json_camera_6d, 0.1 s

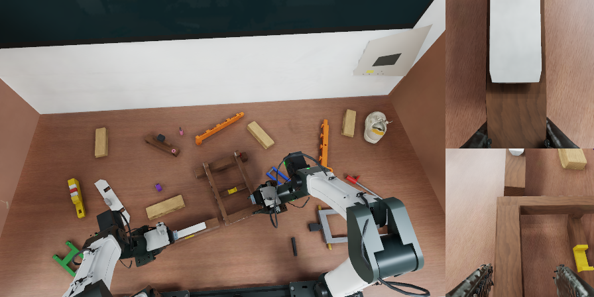R 102 184 779, -79 42 45, -30 -90 32, 43. L -201 309 777, 44 27 86, 35 83 -44, 29. Camera 865, -1 -48 -88
{"right": {"position": [0.102, 0.184, 0.779], "rotation": [-0.534, -0.118, -0.837, -0.298, -0.900, 0.317], "gripper": 0.043}, "left": {"position": [-0.201, 0.309, 0.777], "rotation": [0.829, -0.489, -0.270, 0.347, 0.829, -0.438], "gripper": 0.029}}

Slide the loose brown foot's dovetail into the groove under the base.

{"right": {"position": [0.105, 0.196, 0.784], "rotation": [-0.538, -0.131, -0.833, -0.308, -0.889, 0.339], "gripper": 0.043}, "left": {"position": [-0.194, 0.315, 0.776], "rotation": [0.803, -0.519, -0.292, 0.361, 0.814, -0.455], "gripper": 0.000}}
